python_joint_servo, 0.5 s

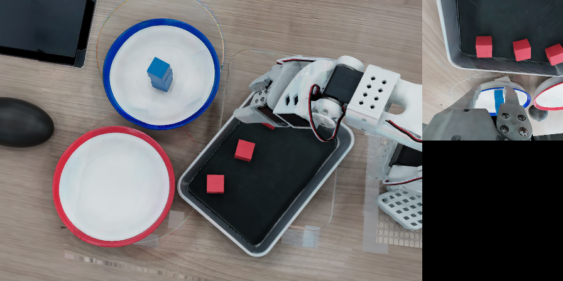R joints 15 -29 47 43 90, 200 -49 66, 47 -12 -88, 33 94 4, 28. Camera 211 122 666, 4 -19 -98, -98 -19 0
arm.servo_j([0.264, -0.512, 0.827, 0.744, 1.568])
arm.gripper.move(0.028)

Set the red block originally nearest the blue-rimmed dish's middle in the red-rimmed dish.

arm.servo_j([0.305, -0.880, 1.226, 0.680, 1.579])
arm.gripper.move(0.027)
